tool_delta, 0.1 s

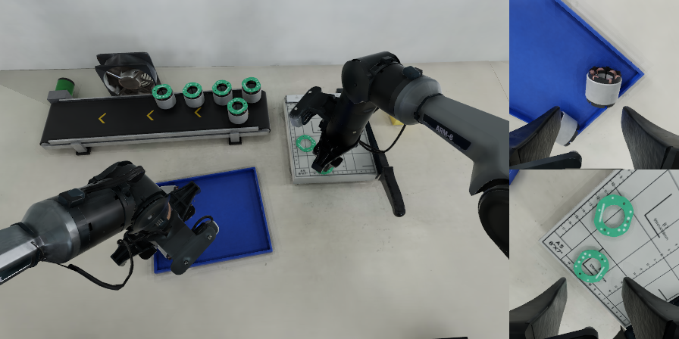R 153 542 313, -2 100 1, 61 1 79, 53. L -156 542 158, -9 99 12, -67 3 -74, 59. Camera 589, 0 89 46, 100 0 0

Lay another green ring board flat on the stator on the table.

R501499500500500500500 L506512501496502507501
